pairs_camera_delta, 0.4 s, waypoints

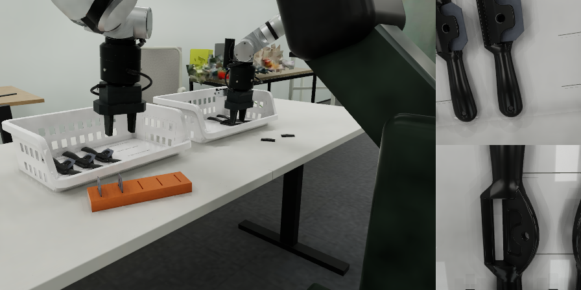R 72 -95 1225, -8 93 36, 69 -21 70, 38. L -230 -40 805, -10 93 35, 76 -16 63, 45. Camera 307, 0 -95 -30

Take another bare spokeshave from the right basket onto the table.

R: position x=+0 y=+16 z=+4 rotation rx=-0.1 ry=+0.0 rz=+0.0 grip=+1 | L: position x=+0 y=+0 z=+0 rotation rx=-0.1 ry=-0.1 rz=+0.0 grip=+1
